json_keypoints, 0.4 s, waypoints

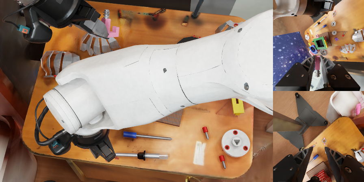R 319 105 116, -3 4 -100, 79 61 0, 38. L 481 74 301, -5 -57 -82, 55 67 -50, 12. Camera 95 19 924, 39 -1 -92, -2 -100 0
{"right": {"points": [322.7, 99.7, 235.4, 295.8, 87.1, 115.6, 342.0, 122.9, 115.7]}, "left": {"points": [487.9, 142.3, 399.4, 490.3, 85.3, 292.6, 472.6, 63.5, 308.7]}}

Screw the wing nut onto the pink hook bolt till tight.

{"right": {"points": [338.6, 125.7, 165.2, 318.6, 107.4, 44.6, 362.9, 146.6, 45.8]}, "left": {"points": [487.9, 142.7, 399.2, 487.0, 81.4, 295.5, 476.0, 68.0, 305.5]}}
